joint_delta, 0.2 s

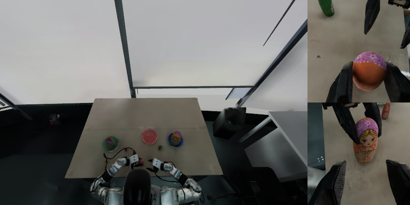R joints -17 -59 40 -25 38 8 29, 208 -28 65, 24 89 -39, 96 -27 -1, 50. L joints -23 52 -24 -30 -29 41 -43, 227 26 70, 17 -82 -54, -98 -22 2, 34. Camera -46 -45 1077, 65 -2 -76, -1 -100 2

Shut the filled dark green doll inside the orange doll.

R500500500500500500500501 L513508524480489502502490
